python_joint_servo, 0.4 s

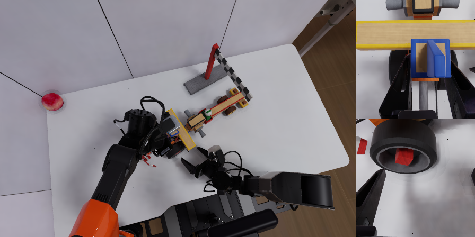R joints 68 112 -29 -60 -31 46, 238 18 52, 76 52 -40, 28 -81 -52, 93. L joints -31 103 -89 40 -23 36, 315 74 164, 21 -60 -77, -95 -32 -2, 31. Camera 177 86 823, 27 -7 -96, -26 -97 0
right.servo_j([1.178, 1.960, -0.499, -1.039, -0.548, 0.808])
right.gripper.move(0.093)
left.servo_j([-0.538, 1.799, -1.551, 0.697, -0.398, 0.622])
left.gripper.move(0.031)

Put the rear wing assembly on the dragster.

left.servo_j([-0.536, 1.802, -1.542, 0.699, -0.399, 0.616])
left.gripper.move(0.000)
